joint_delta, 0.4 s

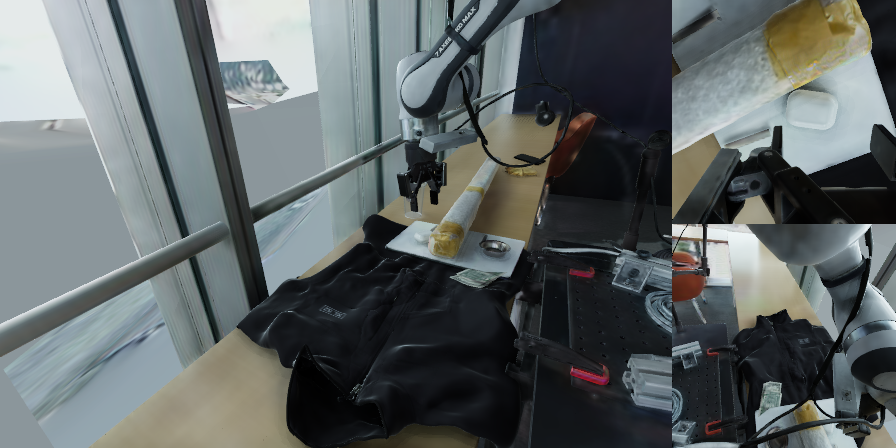R joints -18 39 3 -97 -1 130 9, 615 -177 83, -12 5 -99, 42 91 -1, 67. Camera 345 571 404, 54 -73 -42, -82 -56 -8

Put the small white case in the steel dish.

R499672499736513328483499
